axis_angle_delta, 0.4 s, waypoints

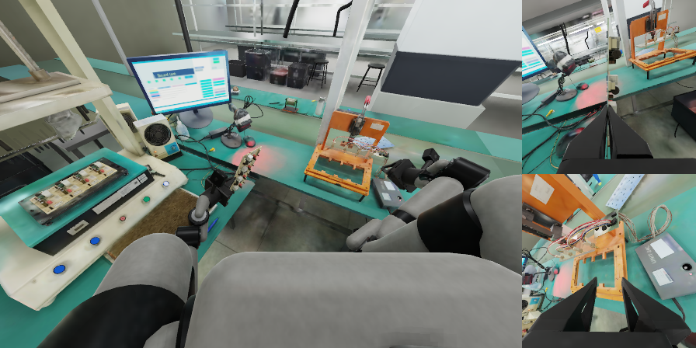R 506 -416 165, 81 5 -59, -38 -71 -59, 39. L 479 168 152, 83 -55 -12, -56 -78 -29, 2. Base. Camera 63 59 611, 70 1 -72, 1 -100 0

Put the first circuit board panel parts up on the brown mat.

right position: -0.1 -0.1 -0.2; rotation: -0.21 0.82 -0.54 0.6; gripper: 3.8
left position: -1.6 4.5 -1.0; rotation: -0.76 0.59 0.28 16.1; gripper: 0.0
